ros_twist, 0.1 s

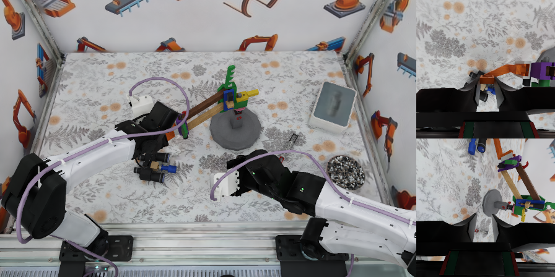R 199 -96 145, 56 57 -60, 71 5 70, 39. L 304 161 102, 65 19 -73, 32 -94 4, 32. Camera -177 -3 948, 50 -1 -87, 0 -100 1

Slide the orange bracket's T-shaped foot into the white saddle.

right_twist: {linear: {x: -0.003, y: 0.002, z: 0.004}, angular: {x: 0.00, y: 0.00, z: 0.00}}
right_gripper: {position: 0.039}
left_twist: {linear: {x: -0.082, y: -0.047, z: 0.001}, angular: {x: -0.06, y: 0.11, z: 0.34}}
left_gripper: {position: 0.000}
